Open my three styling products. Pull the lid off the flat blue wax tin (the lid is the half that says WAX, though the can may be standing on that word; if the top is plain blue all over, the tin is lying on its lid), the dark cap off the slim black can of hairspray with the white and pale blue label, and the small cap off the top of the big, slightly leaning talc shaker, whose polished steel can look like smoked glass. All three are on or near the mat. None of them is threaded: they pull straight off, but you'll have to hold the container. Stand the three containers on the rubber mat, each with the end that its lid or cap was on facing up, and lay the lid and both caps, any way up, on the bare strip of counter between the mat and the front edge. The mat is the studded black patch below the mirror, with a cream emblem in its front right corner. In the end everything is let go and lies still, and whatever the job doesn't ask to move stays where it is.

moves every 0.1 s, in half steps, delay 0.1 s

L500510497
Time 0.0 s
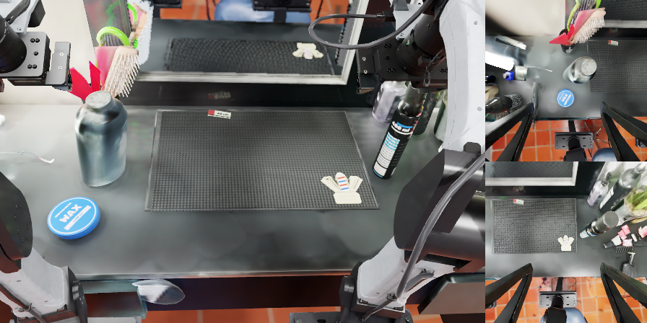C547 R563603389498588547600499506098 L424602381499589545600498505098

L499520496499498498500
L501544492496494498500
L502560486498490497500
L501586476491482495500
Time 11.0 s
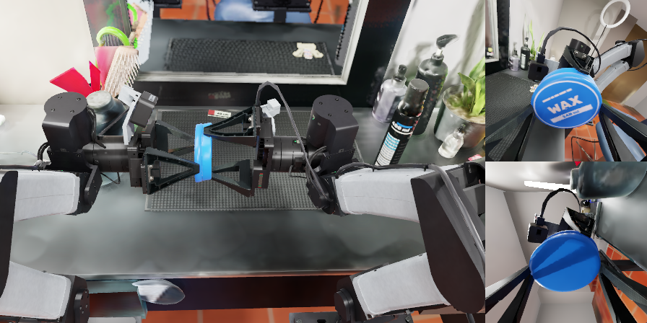C547 R491620365400500499500600501092 L487620366600501504504462407092

R508498501
R513498500
R518498501
R526498500
R533498500
R540498502 L496502501
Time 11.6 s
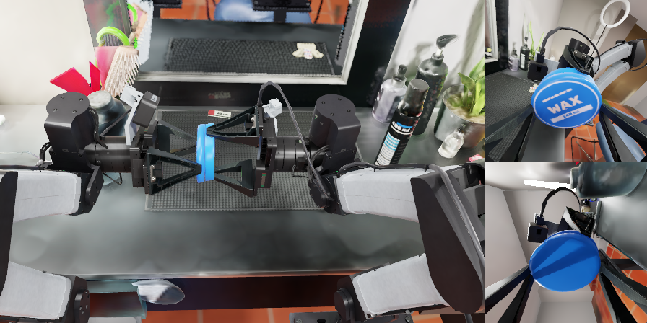C547 R492620365400500498500600501092 L488620365600501503503462407092

R545500505 L492502503
R538500500 L492502503
R531502491
R520502490
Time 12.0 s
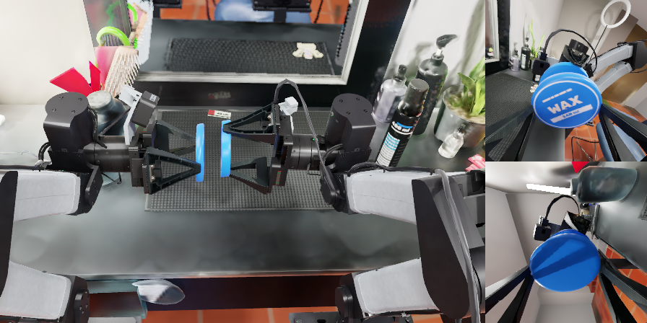C547 R498620367400499501499600501092 L488620366600501504504462407092

R511500491
R507502492
R505502493
R505502496
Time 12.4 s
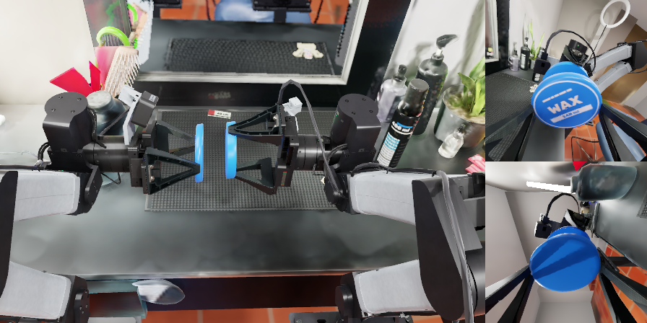C547 R500620366400499499499600502092 L487620365600501504504462407092

R505500496
hold
hold
hold
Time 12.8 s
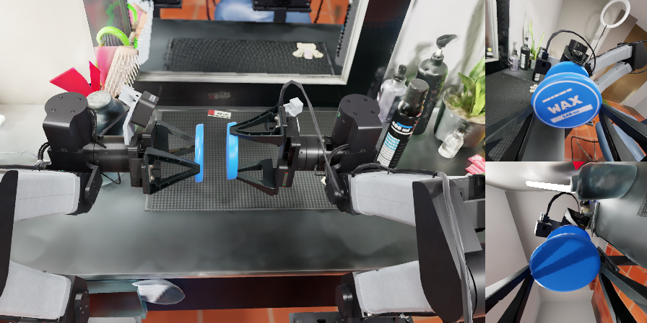C547 R500619366400499499499600501092 L487620366600501503504462408092

hold
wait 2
L500504497493494501490
L499508493484490500490
L498514481468478502490
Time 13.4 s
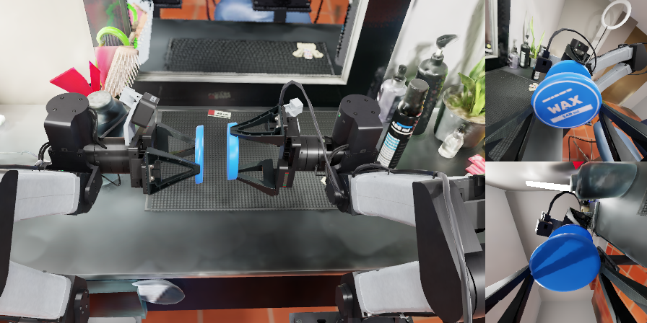C547 R500620366400499498499600501092 L487621365600501504504458409092

L499526473452468504490
L497536467439458510490
L497544470430452517490
L496554472424452527490
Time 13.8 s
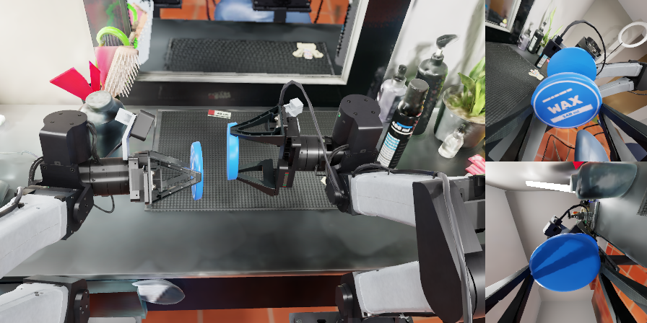C547 R500620366400499498499600501092 L486627359598509518519429432092

L494556479426454535490
L488550497432456546490
L485544510438456554490
L477550523442458566490
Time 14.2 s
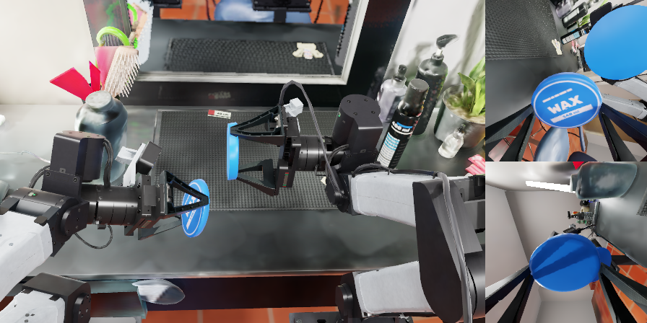C547 R500620366400499498499600501092 L486639351588541523545413480092

L471560531443460573490
L462564542451462584490
L459566548458464589490
L457564552470470595490
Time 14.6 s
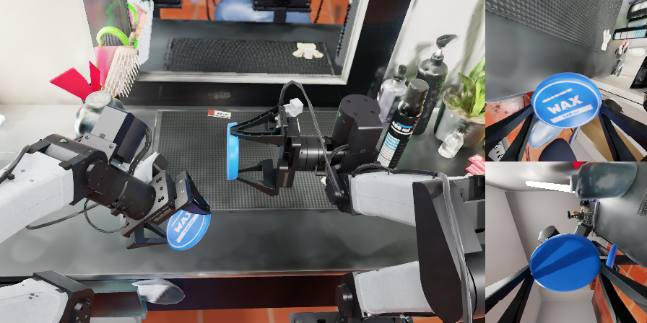C547 R500620366400499498499600501092 L482650351560580509577440522092

L456562555479476596490
L462570552492484580490
L469578548501490566490
L477572529507494541490
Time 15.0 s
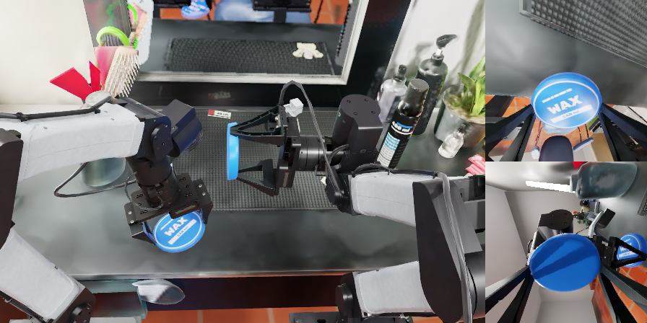C547 R500620366400499498499600501092 L477663356517598494592486537092

L490560526512498521490
L494542515510500510490
L489540496503502510490
L492526493502502509490
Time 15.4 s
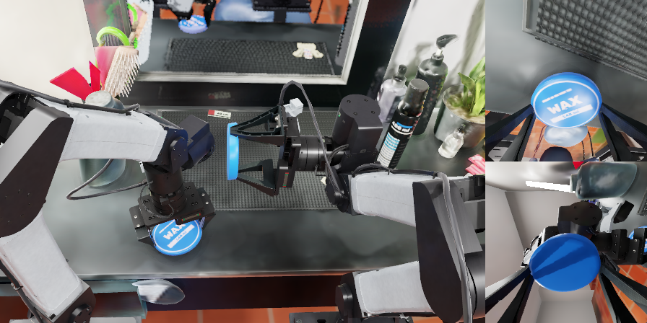C547 R500620366400499498499600501092 L476671361507600497592494539092

L493514495502502506490
L496510495502502506514
L496510495502504506508
L496510495502504506506
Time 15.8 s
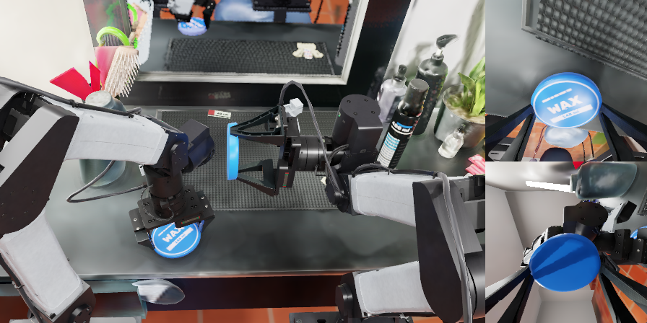C547 R500620366400499498499600501092 L475673360506600497592496539095

L496510495502504506500
L496508495
L498504497
hold
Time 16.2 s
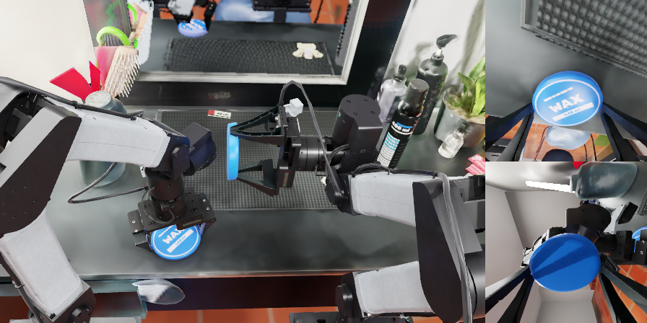C547 R500620366400499498499600501092 L475674360504600498593497538098

hold
hold
hold
R502502493507502499490
R507502487514502499490
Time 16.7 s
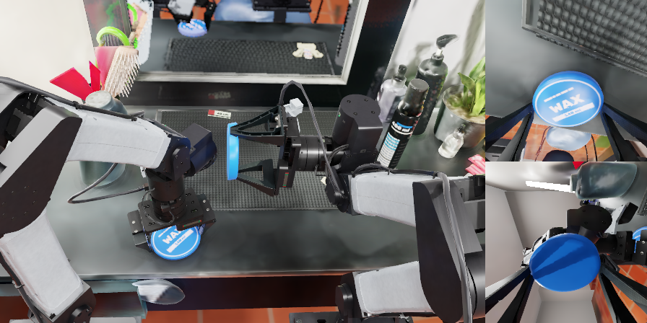C547 R500620366400499498499600501092 L475674360503600498593498538098

R513500477538504500490 L500492500
R516500472560504501490 L500484500
R512504480580502501490 L501466502
R507506489594500500490 L502448503
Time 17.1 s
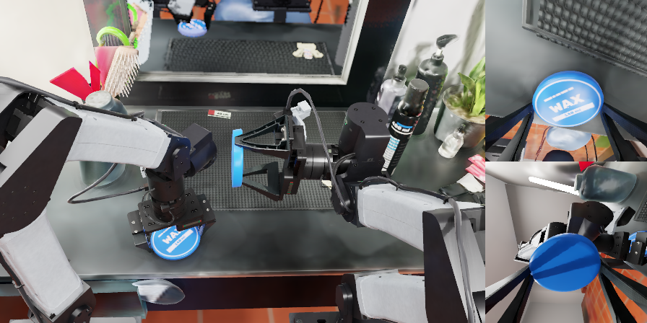C547 R502620362400499501500598518092 L474674359502600497593499538098

R498506504601494499490 L515420516509492483500
R493504513602492501490 L524398527517484469500
R489502521591490502490 L532398528522472447500
R486494524581490503490 L537408527524462427500
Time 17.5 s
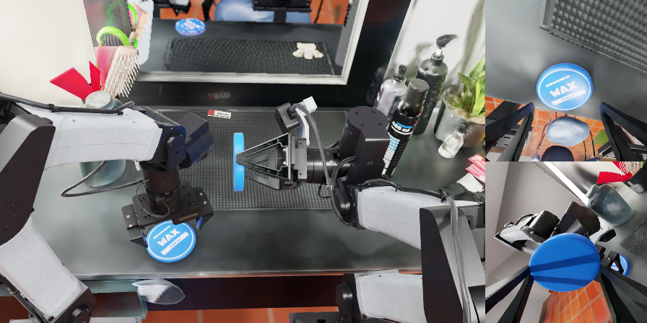C547 R503622363400499500499581559092 L474666358507600499591494541098

R488488520561490503490 L537416522523460413500
R488484514550492502490 L537422504520464406500
R491486507531492501490 L540420499521476400500
R491486505521494501490 L542412495524486397500
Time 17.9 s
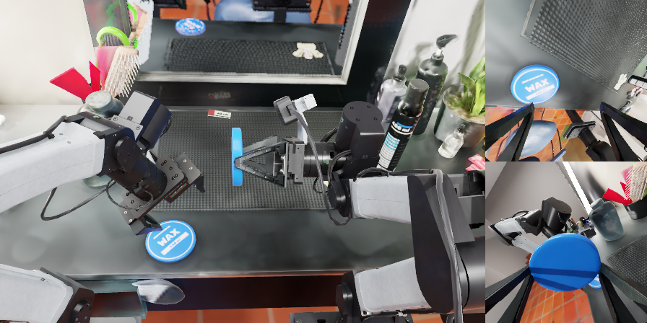C547 R502623366400499498498563578092 L478654364546585524568448552098

R491484502517494502490 L544404491526504398500
R491486502511494501490 L544400485529518401500
R491488502508494501490 L544404478530538412500
R492488503506494501490 L541410471530552425500
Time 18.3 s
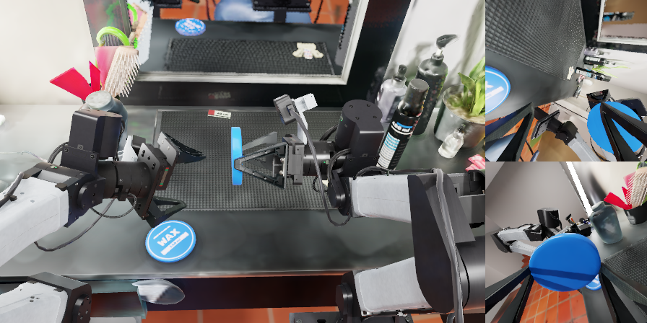C547 R502622366400499498498558581092 L483641369576548543533413538098

R494490502506496501490 L537422466527562443500
R497492502 L530438464521568458500
R497496500 L528452465516564475500
L527464466512558486500
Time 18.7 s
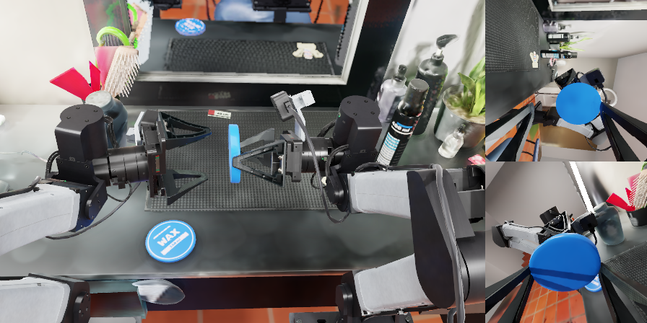C547 R501621366400499495496556582092 L491626370597506525504400505098

L526466475511542491500
L524464486509526495500
L519474488505516496500
L509474495508510497500
